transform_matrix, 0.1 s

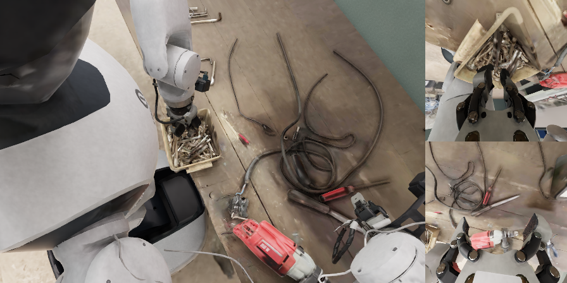R 460 -348 220, 55 14 -82, 26 -97 1, 120. L 201 47 62, -4 -21 -98, 62 -77 14, 14. Camera 145 -233 775, 14 30 -94, 91 -42 0
right matrix: 0.791 0.262 0.554 0.460 0.221 -0.965 0.142 -0.348 0.571 0.010 -0.821 0.220; gripper: 0.120
left matrix: 0.782 0.623 -0.037 0.201 0.603 -0.770 -0.209 0.047 -0.159 0.141 -0.977 0.062; gripper: 0.014

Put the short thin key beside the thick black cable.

left matrix: 0.782 0.622 -0.038 0.201 0.603 -0.771 -0.206 0.047 -0.158 0.138 -0.978 0.056; gripper: 0.013
